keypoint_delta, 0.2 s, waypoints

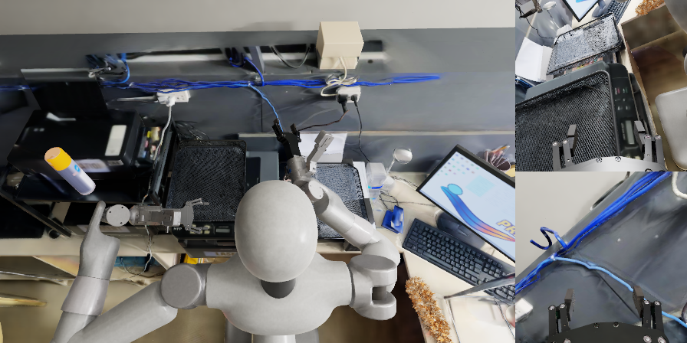R 77 763 671, -19 -11 98, 77 61 21, 70. L -192 888 404, 85 48 21, -2 42 -91, 70. Camera 1277, -2 84 54, 100 2 0

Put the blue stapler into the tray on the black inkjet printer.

R712630494594631537629460454 L500499500500503496500500504
